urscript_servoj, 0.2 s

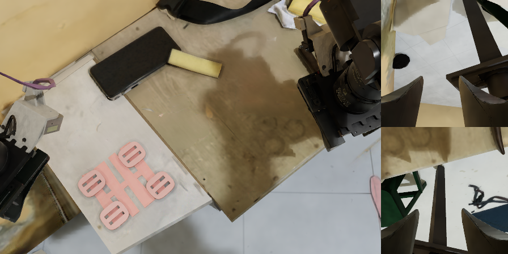R joints 22 92 67 -54 -1 -3, 268 -164 100, 17 8 -98, 42 -91 0, 56. L joints 14 75 52 -69 0 43, 155 334 101, -3 0 -100, -49 -87 2, 46. Camera 7 -3 708, 41 10 -91, 4 -99 -9
servoj([0.3805, 1.6070, 1.1759, -0.9497, -0.0096, -0.0506]) # right
rq_move(90) # right
servoj([0.2481, 1.3126, 0.9026, -1.1982, -0.0010, 0.7534]) # left
rq_move(119) # left

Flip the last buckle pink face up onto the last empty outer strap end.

rq_move(91) # right
servoj([0.2445, 1.2970, 0.9172, -1.1996, -0.0014, 0.7665]) # left
rq_move(122) # left
